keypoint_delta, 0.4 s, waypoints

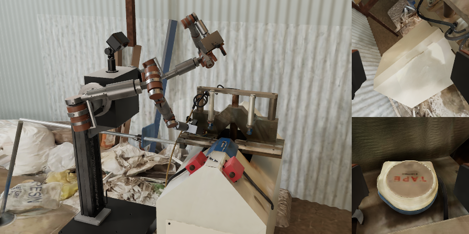R 133 773 1892, 55 41 73, 80 -1 -60, 72. L 269 381 2126, 54 81 -23, -75 35 -56, 72. Camera 821, 0 34 94, 100 0 0

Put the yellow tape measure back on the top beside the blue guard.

R503504508499500500500501502 L500500500499500500500500500
